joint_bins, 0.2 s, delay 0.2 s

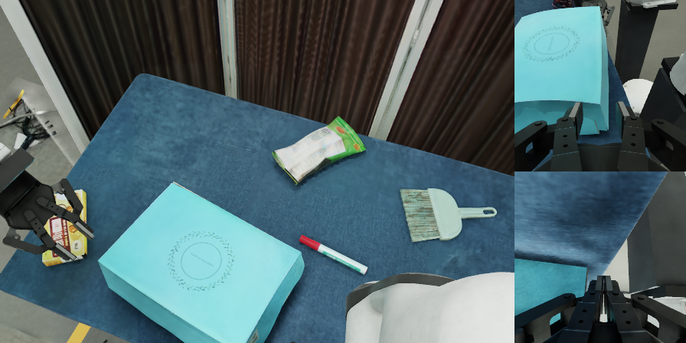R joints 35 17 -5 -159 104 124 -40, 214 45 34, -19 80 -57, -97 -23 -1, 2. L joints 8 8 42 -141 -31 95 121, 262 393 155, -9 -80 -59, -99 10 0, 35. Camera 109 -9 859, 48 23 -84, 43 -90 0

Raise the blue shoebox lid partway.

130 128 130 129 131 129 129 1 128 128 128 127 128 128 127 106
